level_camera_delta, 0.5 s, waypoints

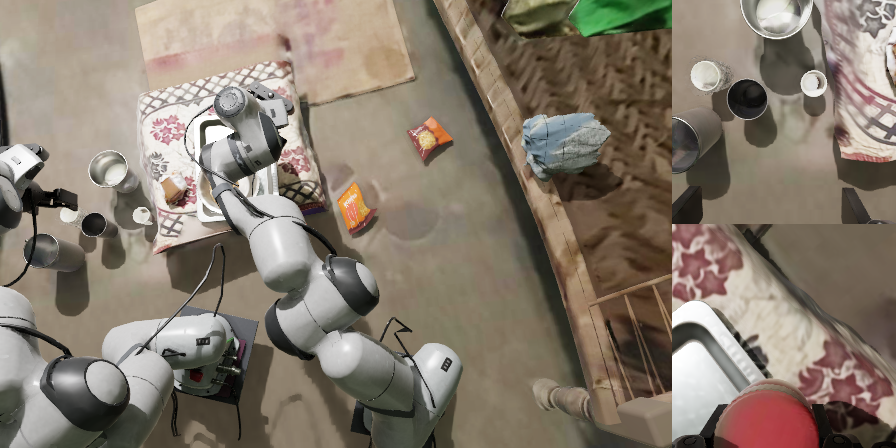R -181 1206 499, 11 98 18, 84 1 -54, 53. L -655 1050 256, 0 100 -1, 99 0 10, 88. Camera 1461, 0 98 21, 100 0 0

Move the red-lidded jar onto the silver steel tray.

R430524513499483499460 L499500500500500500501
